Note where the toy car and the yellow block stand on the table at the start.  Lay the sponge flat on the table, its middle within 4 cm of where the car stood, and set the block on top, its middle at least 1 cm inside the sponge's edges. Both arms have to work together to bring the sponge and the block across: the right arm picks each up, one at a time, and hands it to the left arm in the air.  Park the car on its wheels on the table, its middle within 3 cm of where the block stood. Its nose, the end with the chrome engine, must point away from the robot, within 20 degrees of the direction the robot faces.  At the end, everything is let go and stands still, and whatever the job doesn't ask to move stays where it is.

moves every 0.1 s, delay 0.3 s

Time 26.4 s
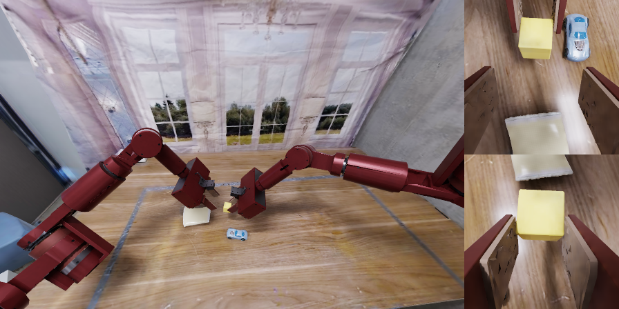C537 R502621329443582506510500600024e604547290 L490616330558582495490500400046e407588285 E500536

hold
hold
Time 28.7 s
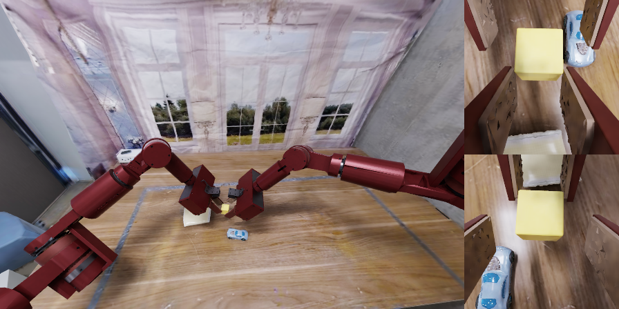C537 R501621328443582505509500600051e604547290 L494622329557582494489501401024e409591284 E500536

R524492498 L472500504499498500490
R526502486499501498500 L456505507499492500490
R522514472499501496500 L446509508500487500490
R514517474500501495500 L453510507500488500490
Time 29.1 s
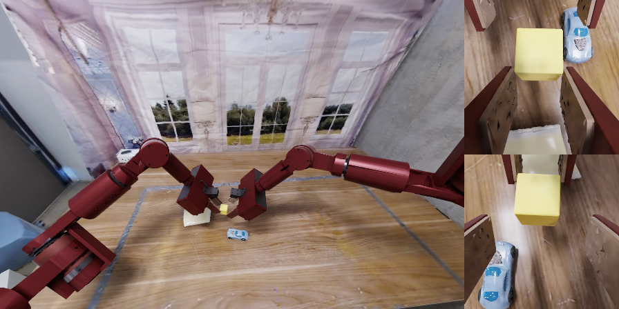C537 R504620328443582505509500600051e607546290 L491622329557582494489501401024e406592284 E500536

R507518475500501495500 L465508505500491500490
R502509486 L481505503499495500490
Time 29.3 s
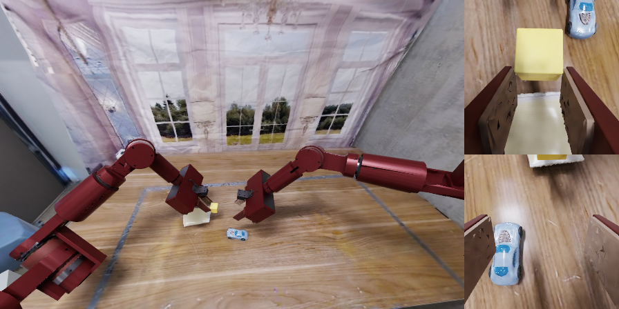C537 R509621323445583505510501599051e611544289 L481623330558582498496501400024e399595282 E500536

R500502497 L495502501
hold
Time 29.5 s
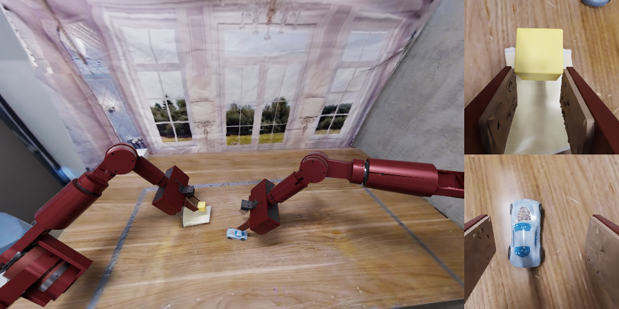C537 R512625318448585505512501599051e613542288 L471625332558582503505501400024e392598279 E500536

hold
hold
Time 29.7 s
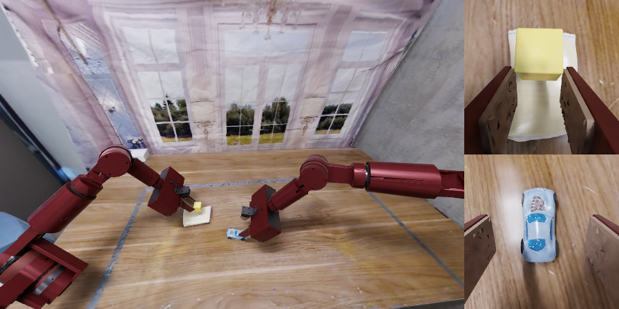C537 R513627315450586505512501599051e613541288 L468626332558582504507500400024e390599278 E500536

hold
R491516499 L497508499
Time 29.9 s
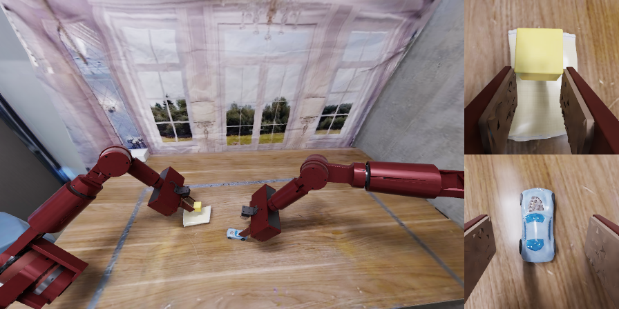C537 R513627315450586505512501599051e613542288 L468626332558582504507500400024e390599278 E500536

R483533499 L495517499
R489530498 L496516499
R497519498 L499510499
R499509499500499500461 L500505500501500500518
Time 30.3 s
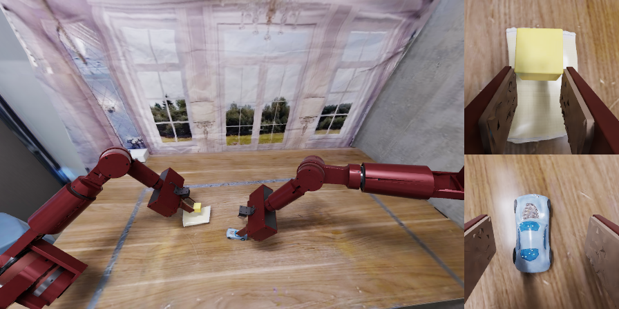C537 R510631316449586506512500599051e611544289 L468628332558581504507500400024e389600277 E500536

R500501500500499500461 L500501500501500500518
R500500500500500500486 L500500500500500500506
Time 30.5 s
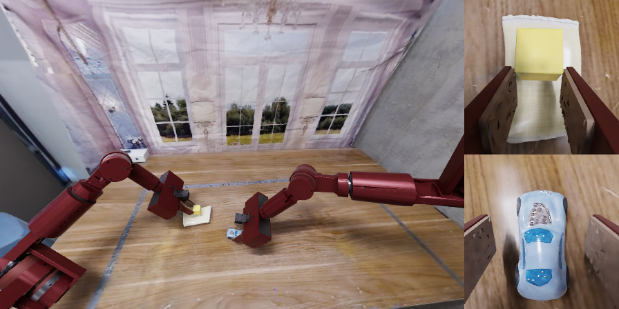C537 R508637315449586505511500599051e608548290 L467630332558581504507500400024e389602276 E500536

R500500500500500500491
R500500500500500500491
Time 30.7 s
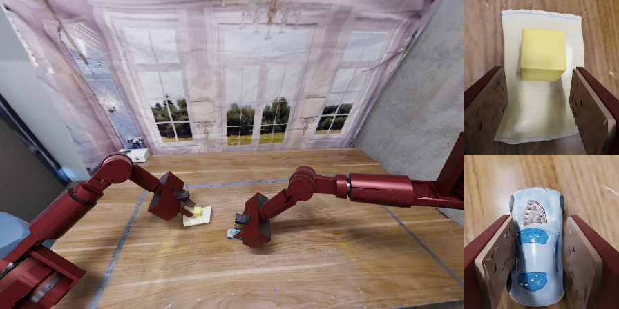C537 R508638316449586506511500599024e608549290 L467631332558581505507500400038e388602276 E500536

R500500500500500500491
hold
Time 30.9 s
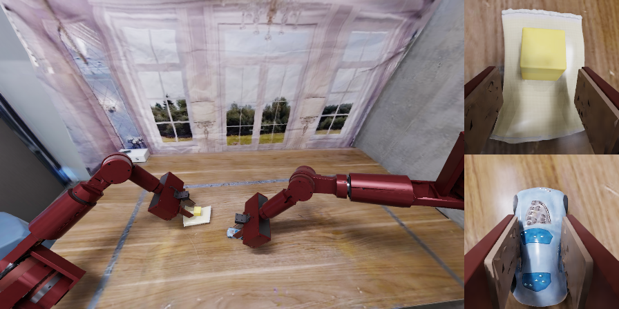C537 R508638316449586506511500599022e608549290 L467631332558581505507500400041e388602276 E500536

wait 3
R503487503500501500490 L494485500
R506475505500502500490 L487470499
R517475517500512500490 L485464500
R528482526500521500490 L486465500
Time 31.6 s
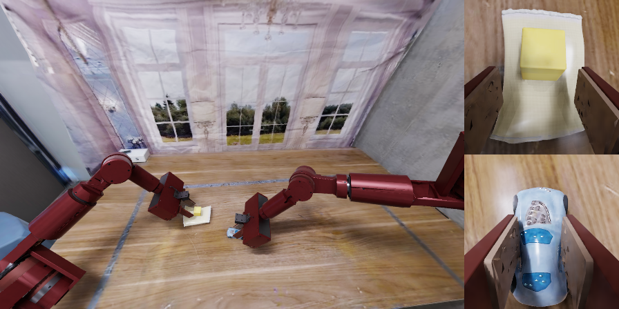C537 R509637315449586505511500599022e608548290 L467631332558582504507500400041e388602276 E500536

R536491532501526500490 L492479500
R539497535501530500490 L498494500
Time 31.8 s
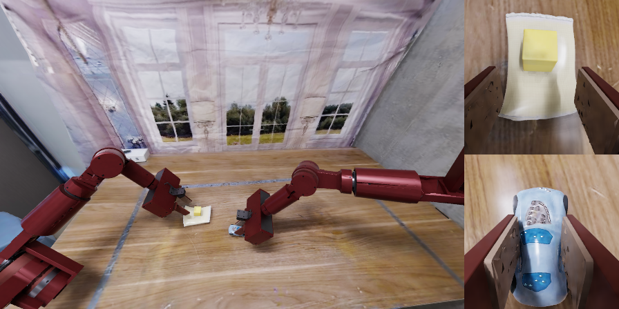C537 R510632317450586507515501599022e610544289 L464625331558582504507500400041e386599277 E500536

R540499535501531500490
R540499535501530500490
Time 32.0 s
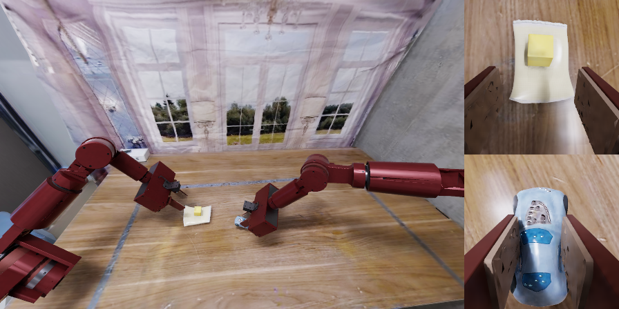C537 R517629323452586516533501594022e613539288 L461618332558581504507500400041e385596278 E500536

R539499535500530500490
R539499534500530500490
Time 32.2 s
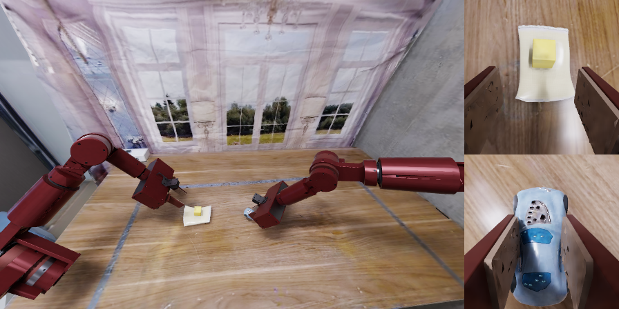C537 R526629331457586527555501583022e615533286 L461616332558581505507501400041e385595279 E500536

R539499534501530499490
R540500534501530499490
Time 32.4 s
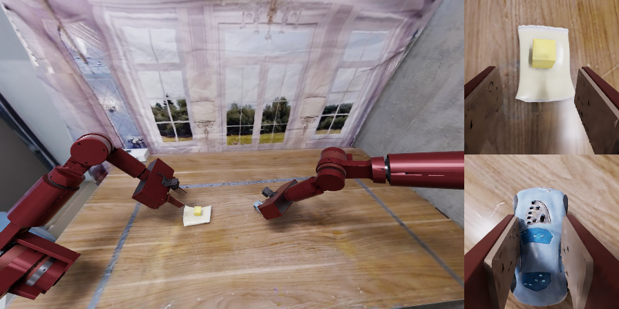C537 R535629338464586537574502567022e615528285 L461616332558581505507501400041e385595279 E500536

R537503531500528499490
R535505530500527499490
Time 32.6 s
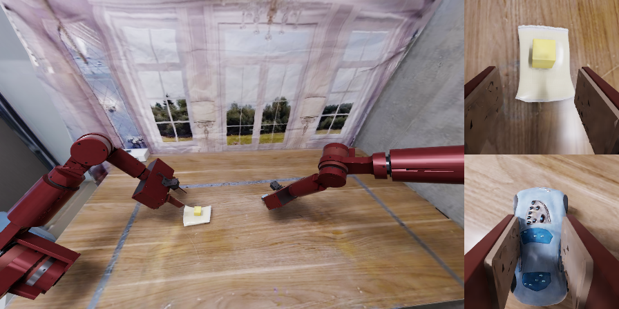C537 R544629346474586544588502548022e613525284 L461616332558581505507501400041e385595279 E500536

R526517522500517500490
R518528515500508500490
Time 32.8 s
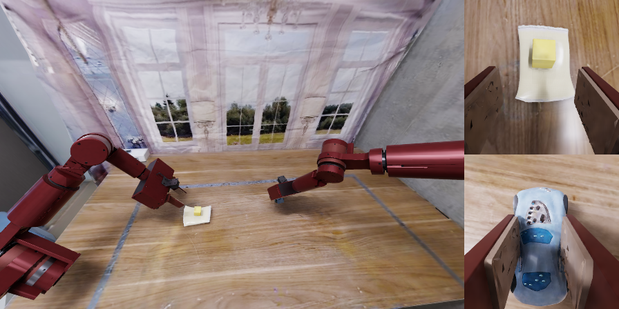C537 R552629354485586549596501527022e610524284 L461616332558581505507501400041e385595279 E500536

R509522507500503500490
R501512501
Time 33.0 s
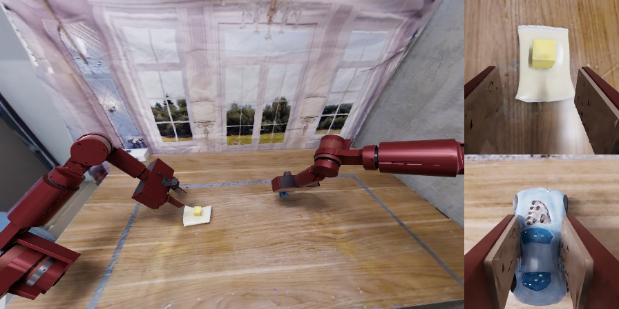C537 R559630360495586551600501509022e608526285 L461616332558581505507501400041e385595279 E500536

R499505500
hold
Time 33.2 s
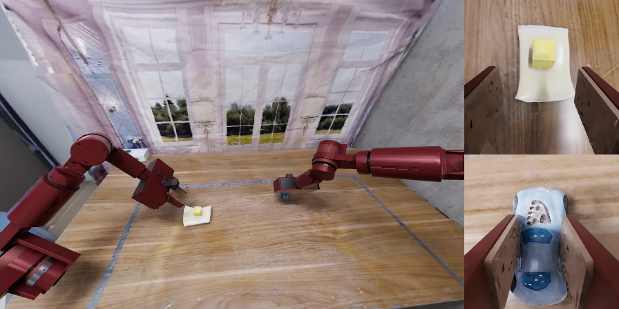C537 R563636362497586551600501504022e607530287 L461616332558581505507501400041e385595279 E500536

hold
hold
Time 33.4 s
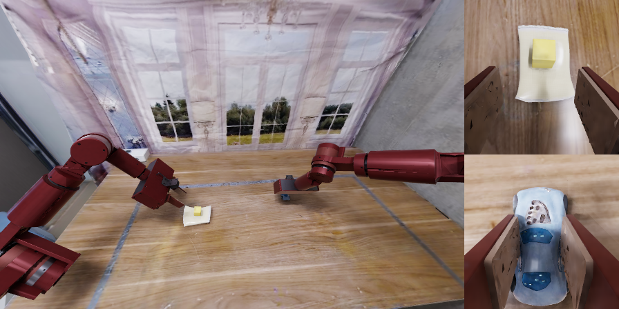C537 R563638363498585552600500504022e607532287 L461616332558581505507501400041e385595279 E500536

hold
R500500500500500500523
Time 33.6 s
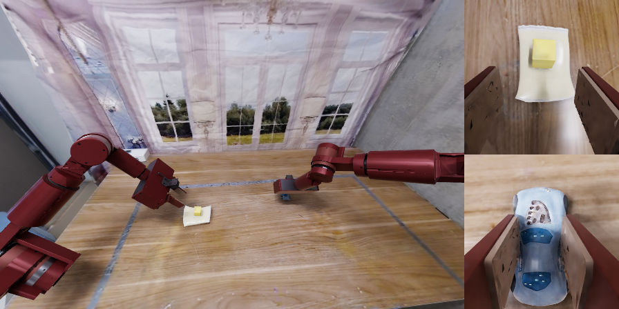C537 R563638363498585552600500504022e607532287 L461616332558581505507501400041e385595279 E500536

R500500500500500500523
R500500500500500500507
hold
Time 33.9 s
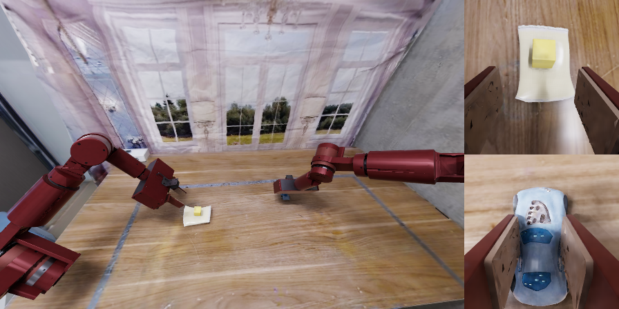C537 R563638363498585552600500504029e607532287 L461616332558581505507501400041e385595279 E500536

hold
hold
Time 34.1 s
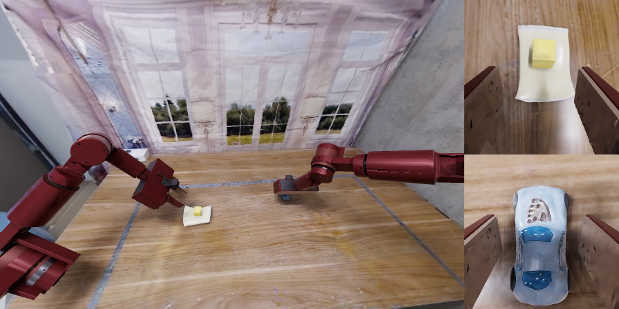C537 R563638363498585552600500504044e607532287 L461616332558581505507501400041e385595279 E500536

R500484496
R501467493
R500460492
R501461492
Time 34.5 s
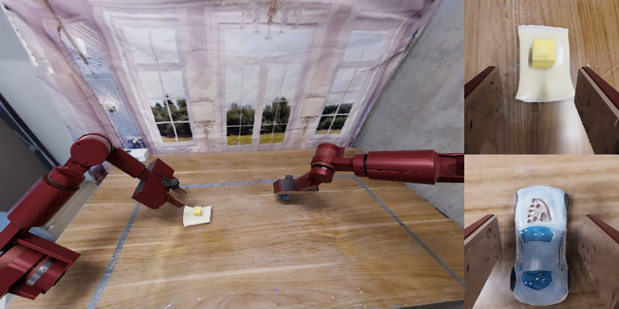C537 R563637362498586551600500505044e607531287 L461616332558581505507501400041e385595279 E500536

R501477496
R501494500
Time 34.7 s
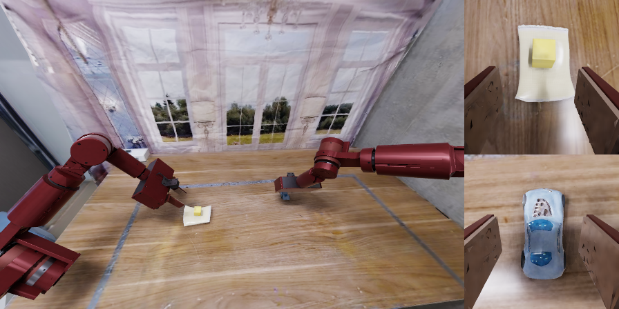C537 R563630360498586551600500505044e609526285 L461616332558581505507501400041e385595279 E500536

hold
hold
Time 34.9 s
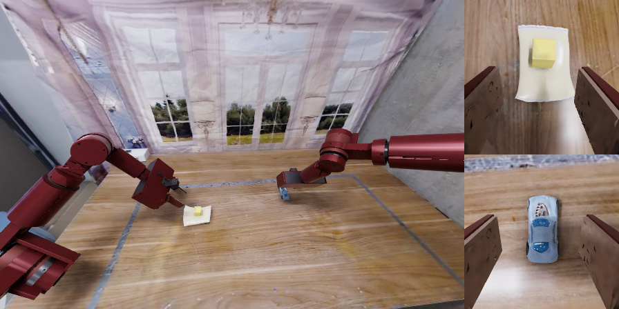C537 R563623359497586552600500505044e610521283 L461616332558581505507501400041e385595279 E500536

hold
hold
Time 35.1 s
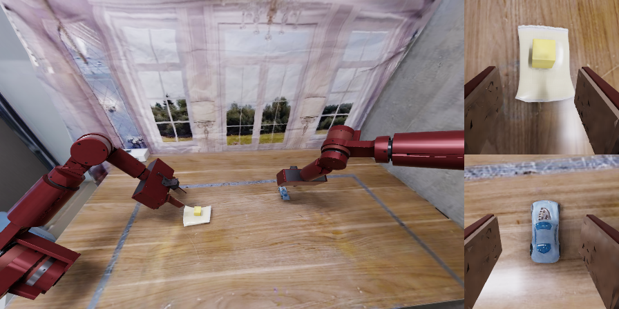C537 R562622359497585552600501505044e610520283 L461616332558581505507501400041e385595279 E500536

hold
hold
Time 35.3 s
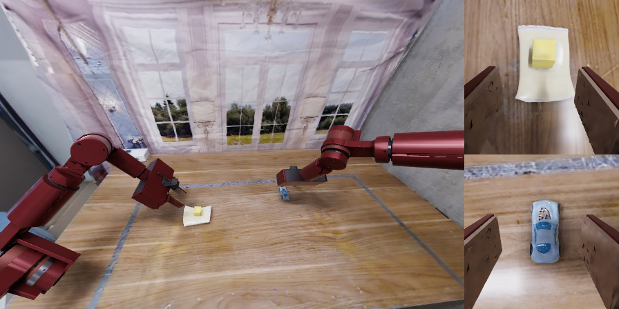C537 R562622359497585552600501505044e610520283 L461616332558581505507501400041e385595279 E500536

hold
hold
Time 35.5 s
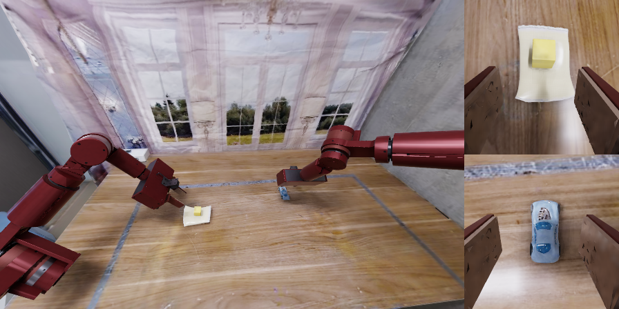C537 R562622359497585552600501505044e610520283 L461616332558581505507501400041e385595279 E500536

hold
hold
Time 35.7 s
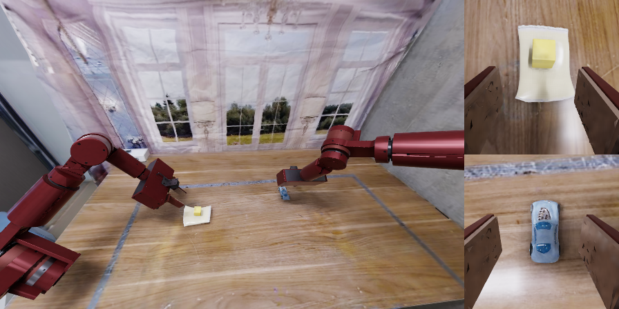C537 R562622359497585552600501505044e610520283 L461616332558581505507501400041e385595279 E500536

hold
hold
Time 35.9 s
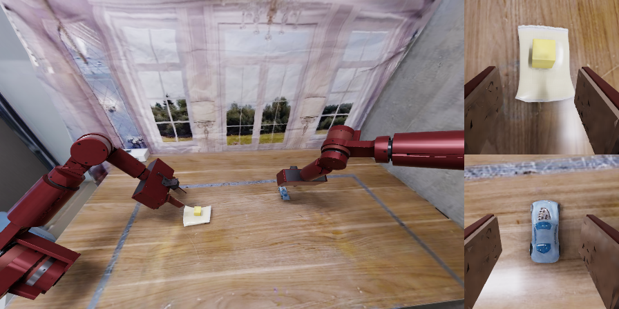C537 R562622359497585552600501505044e610520283 L461616332558581505507501400041e385595279 E500536

hold
hold
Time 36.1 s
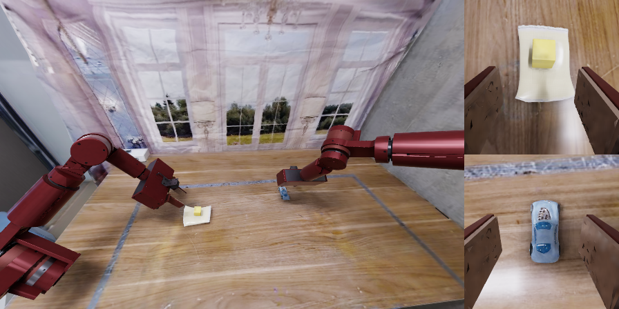C537 R562622359497585552600501505044e610520283 L461616332558581505507501400041e385595279 E500536

done
